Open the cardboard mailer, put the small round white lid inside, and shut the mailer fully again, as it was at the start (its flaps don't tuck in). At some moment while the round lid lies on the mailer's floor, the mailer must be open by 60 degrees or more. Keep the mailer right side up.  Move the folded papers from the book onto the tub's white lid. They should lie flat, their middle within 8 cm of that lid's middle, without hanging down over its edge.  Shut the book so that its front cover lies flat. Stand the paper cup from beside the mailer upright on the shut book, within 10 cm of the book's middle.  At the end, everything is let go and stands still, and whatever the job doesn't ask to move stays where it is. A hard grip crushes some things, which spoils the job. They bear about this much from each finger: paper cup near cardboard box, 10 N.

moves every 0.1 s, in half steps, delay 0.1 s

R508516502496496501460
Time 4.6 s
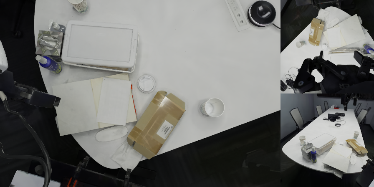C583 R441625263528596492409529529088e440541151

R516534502493490500460
R529558505487482502460
R540578510484476501460
R545576514484476501460
R547582517484474501461
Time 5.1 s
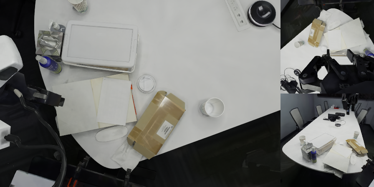C583 R444633262528595488407530520050e441541154

R547582517483472499471
R547584517481470500481
R547588517481468500491
R550588518481468500500
R548586519481468500500
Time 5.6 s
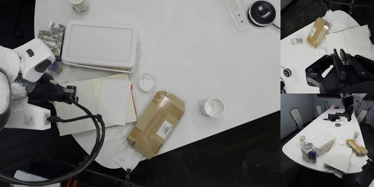C583 R452648263530593481405531501016e444543163

R547586517479468501500
R547588517479468501500
R546584520482470502500
R547586522481470503500
R549586523481468503500
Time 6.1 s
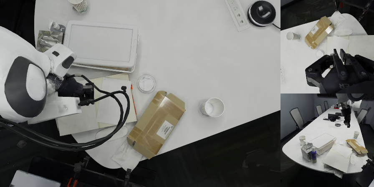C583 R460665263534591475407529479016e448546175

R547582524481470503500
R546584527481470503500
R546586527479468501500
R545584528481470500500
R546586527482470502500
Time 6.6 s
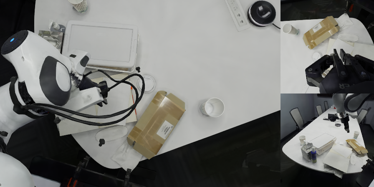C583 R467680264538587470412524459016e453552186

R547588529481470503500
R547586529481470503500
R549588530481470503500
R549590530481470503500
R547590529482470502500
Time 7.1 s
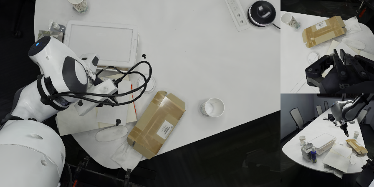C583 R476697265544583465422515439016e457562199

R549592528482470502500
R550592529482470502500
R550594529482470502500
R551594527482472502500
R551594524482472502500
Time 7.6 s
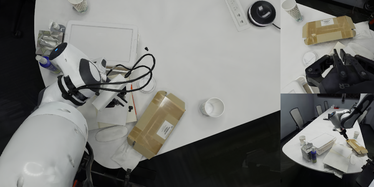C583 R483712266549579463433507426016e460572207

R546584523487476502500
R544574519491482501500
R539562515496488501500
R535550513497490499500
R531540511497492499500
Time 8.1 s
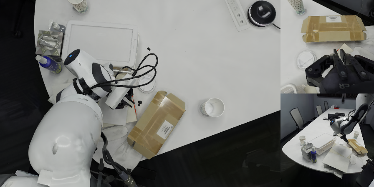C583 R490726265552577462441500419016e463582214

R523528514500494500500
R520522513
R520520513
R521520510
R523520509
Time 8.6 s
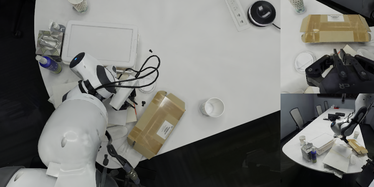C583 R493730264553576462442499418016e464585216

R522522507
R522522507
R518520510
R515514512
R512510514
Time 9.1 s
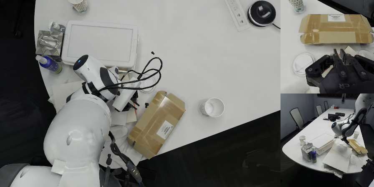C583 R495733263553576462443499418016e465587216

R510508515
R510506515
R510506515
R508506512
R505506508
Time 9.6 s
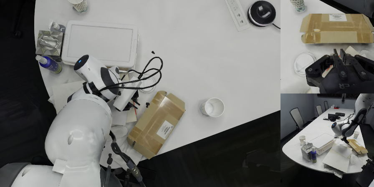C583 R496733265553577463443500418016e465587216

R502504503
hold
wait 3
R507516496
R513532491
R520548487
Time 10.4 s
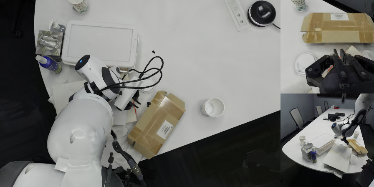C583 R496735265553577464444500417016e466589217

R523556485
R525554484
R523546485
R516530492
R514522493
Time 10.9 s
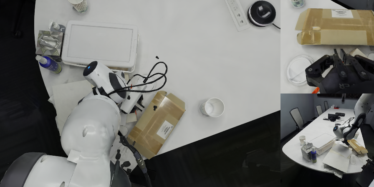C583 R501743261553577463445498417016e468594218

R513518494
R513516494
R508514495
R508514495
R508514495
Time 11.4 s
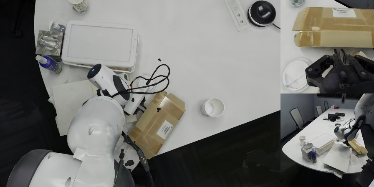C583 R504747260553577463445498417016e469596219

R510514493
R510516493
R508512495
R505508497
R502504499
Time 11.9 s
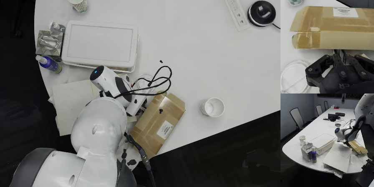C583 R505749259553577463445498416016e470597219

hold
hold
hold
hold
hold
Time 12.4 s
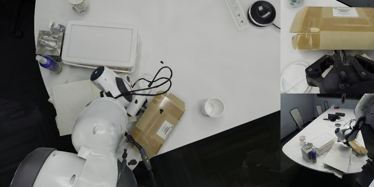C583 R506749259553577464444500417016e470598219

hold
hold
R503492498493498490500
R507482496486498483500
R507474493481498474500
R508468495479498468500
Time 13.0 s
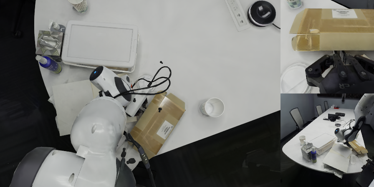C583 R506748258556574462444500417016e469598220

R509466496478500467500
R511466495478500467500
R513464494476502468500
R512462492476502468500
R512460492478504469500
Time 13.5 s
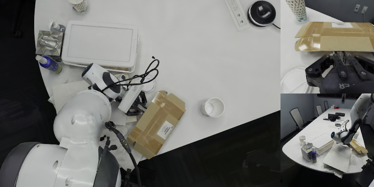C583 R508742257570555455446500416016e460603223

R509456492479504471500
R513440487481506474500
R517424482482506476500
R524410475486506483500
R530400469488506489500
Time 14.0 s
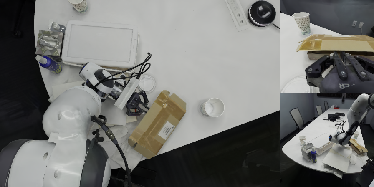C583 R511735257578539451446501416016e456606225

R539394460493506497500
R545388452496504505500
R553392442500502514500
R557402437505500523500
R558416431511500531500
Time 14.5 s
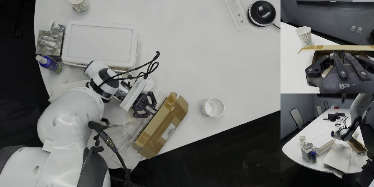C583 R521720252577538449444503417016e459594220

R554428429513500535500
R551440428514498536500
R546450432516498535500
R544460433516496535500
R541468435516496535500
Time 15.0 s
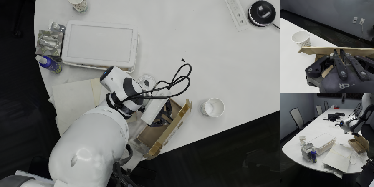C583 R534713244568558455443503418016e469577209

R525474448509496525500
R522480453508496523500
R517484460507496522500
R516488463506496520500
R516486466506496517500
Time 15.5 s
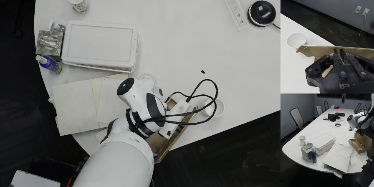C583 R540712238560570460443502418016e474570200

R513486468505496516500
R509486470504496514500
R507486474503496512500
R507486474502496511500
R508486476502496511500
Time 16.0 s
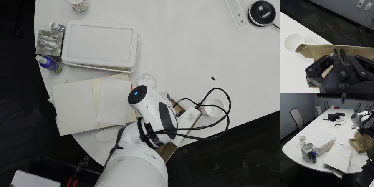C583 R544712235555575464443502418016e478568196

R508486476502496511500
R505484478501496509500
R500484481500496507500
R495482484499496506500
R493482486499496506500
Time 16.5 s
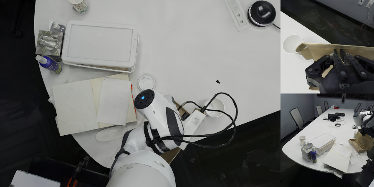C583 R547713234552578465443502418016e479567195

R491484487499498506500
R493484486499498506500
R493484486
R493488490
R494494494
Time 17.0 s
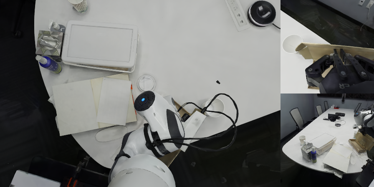C583 R546711232552578466444501417016e479565193

R496500498
R497504499
R498506501
R499504503
R502504503
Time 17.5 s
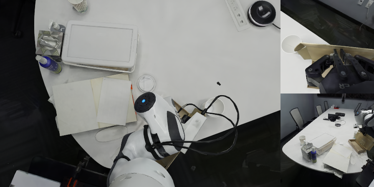C583 R545710231551579466444500417016e478564192

R502504503
R502504503
R502504503
R502504503
R502504503
R502504503
R502504503
R502504503
R502504503
R502502503
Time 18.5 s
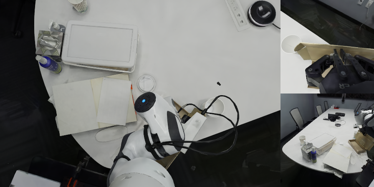C583 R546710232551579466444500417016e478564192

hold
hold
hold
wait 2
R475500514503500505500
R453500531507500510500
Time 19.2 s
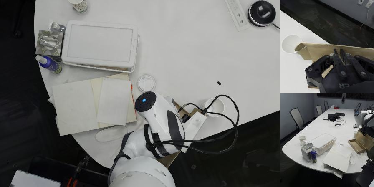C583 R546711232550579466444500417016e479565193

R436504549511498517540
R430506558513498520540
R432506561513498520540
R455502541510500515540
R465512545510500515540
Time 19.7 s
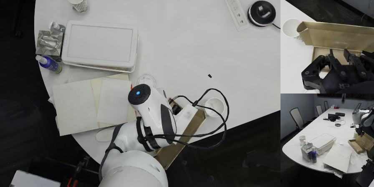C583 R533713243541587472444500417047e478565194

R469524551511500517540
R466534565512500518531
R475532552510500515522
R473538558510498515513
R472542564511498517500
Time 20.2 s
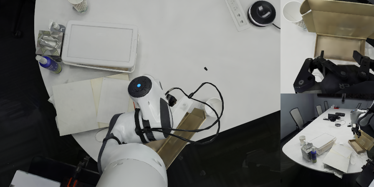C583 R526717253532592478444500417088e480568195

R467546574512498518500
R477538560510500515500
R477540563510500515500
R474542567511500517500
R468546576512498518500
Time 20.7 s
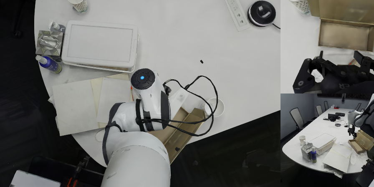C583 R521723264524596483444500417088e483574199

R476538561510498515500
R475540564510498515500
R471542569513500516500
R468544576514500517500
R474538562510498515500
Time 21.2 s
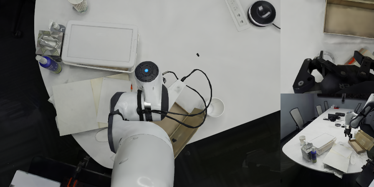C583 R514730277513599491443500418088e487582203

R478536557509498513500
R482532553509498513500
R482530550509498511500
R483526544508498509500
R486522538505498508500
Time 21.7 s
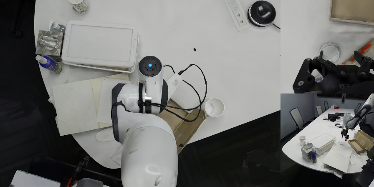C583 R510736286505600496444500417088e490590205

R488518529504498507500
R490514525504498507500
R490512521503498505500
R490510521503498505500
R490510521503498505500
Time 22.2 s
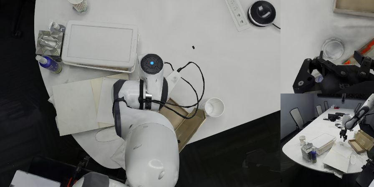C583 R508738290502600498443500418088e492594206

R490510521503498505500
R493510514
R494508509
R496504505
R496502505
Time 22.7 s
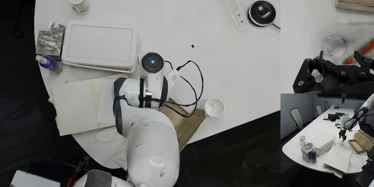C583 R507739292500600499443500418088e492596207

R496500505
R495500503
R497502502
hold
hold
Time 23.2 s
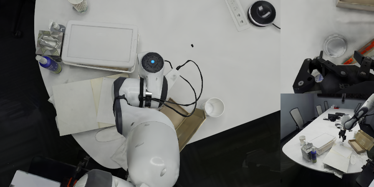C583 R507739293500600500444500417088e492596207

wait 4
R496518498
R493532497
R494534499
R497538502
R501536504
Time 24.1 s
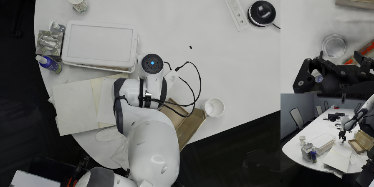C583 R506743292498600499444498417088e493598207

R504532507
R506524506
R509522506501498494500
R509520506501498494500
R509522503500498493500
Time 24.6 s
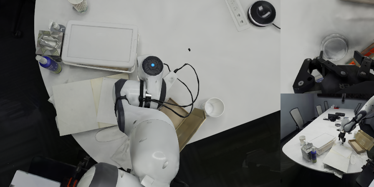C583 R505748292497600499443498418088e493603208

R509522503500498493500
R509522503500498493500
R508516505500498493500
R508510505502498492500
R509504503502498492500
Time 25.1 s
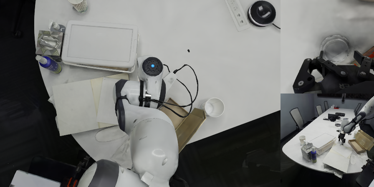C583 R505751292497600499443497418088e493605209

R509502503500498493500
R511502502500498493500
R510502501500498493500
R507502500500498493500
R504500499
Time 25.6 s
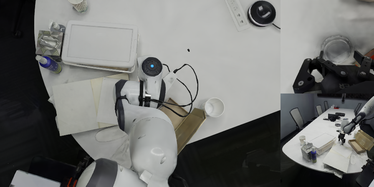C583 R506751292498600500444499417088e493605209

hold
hold
hold
hold
hold
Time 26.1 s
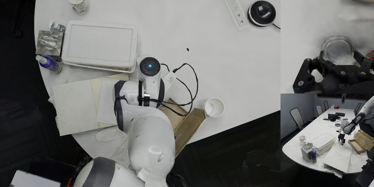C583 R506752292500600500444500417088e492605210

hold
hold
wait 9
R498512497
R499522496
R501522497
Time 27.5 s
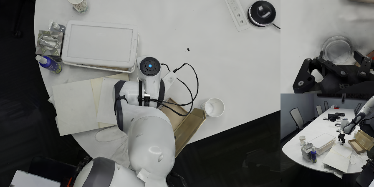C583 R506751292500600500444500417088e492605210

R500520500
R498518504501500502460
R499518506501500502460
R499516506501500502460
R499516506501500502460
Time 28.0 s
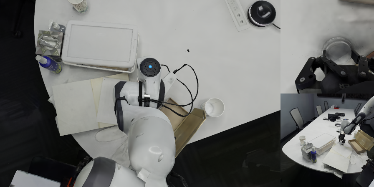C583 R506752292500600499444500417074e492605210

R499516506501500502460
R499516506501500502460
R499516506
R499516506
R499516506
R499516506
R499488506
R499462506
R500418500
R503376493
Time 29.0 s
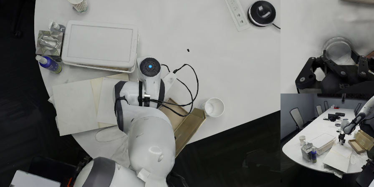C583 R506751292500600500444500417074e492604209

R513380458497500499490
R521400422493500497490
R524430394491500497490
R523460382491498497490
R528476382492498495490
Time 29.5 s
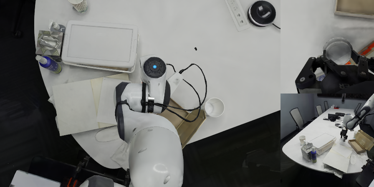C583 R511737287502600500443501418074e493592204

R528484386494498494490
R520484413
R519484416
R522482416497500495490
R528484408496500493490
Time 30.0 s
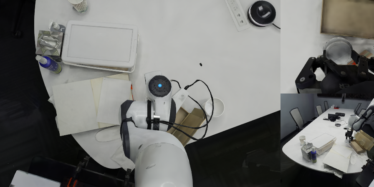C583 R517738270505600496444500417074e495586199

R522482424497500495490
R520480428
R518480436498500497490
R517480439
R514482445499500496490
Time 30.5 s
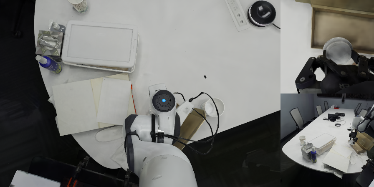C583 R522739257507600494444499417074e496582195

R510482453
R506482462
R505480471498500497490
R506480472
R507480474
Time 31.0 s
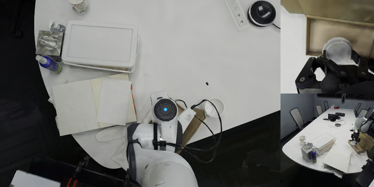C583 R524739251508599494444499417074e496581194

R507482474
R506482472
R505482475
R504482481
R503480486
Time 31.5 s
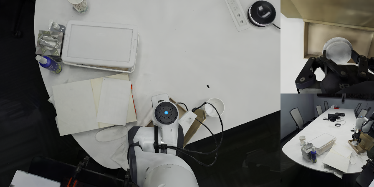C583 R525739248509599493444499417074e496580193

R501480490
R499480491
R499482491
R499482491
R500484493
R500488493
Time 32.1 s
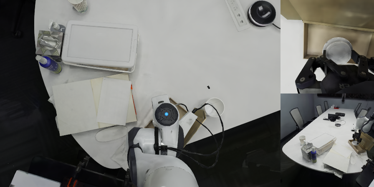C583 R525738247509599493444499417074e496579192

R499492496
hold
hold
R499504503
R499504503
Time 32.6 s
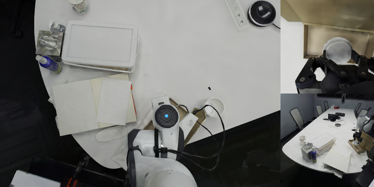C583 R525736246510599493444500417074e495577191

R499504503
R501504504
R499504503
R499504503
R501504504
R501504504
R499504503
R501504502
R501504502
R501504502
R501504502
R501504502
R502504503
R502502503
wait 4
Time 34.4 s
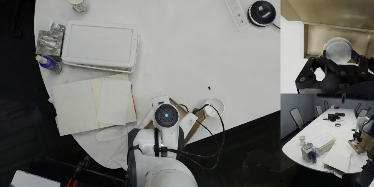C583 R525737246509599493444500417074e496579192

hold
R511512495499510498490
R525524491499522498490
R525540491499520498490
R523550492500516500490
R514542496500510500490
R508540502
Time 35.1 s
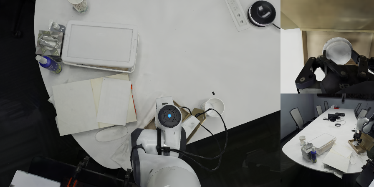C583 R528741245509599492437500422074e498581193

R507536503
R505532504
R507526503
R507522503
R507520503
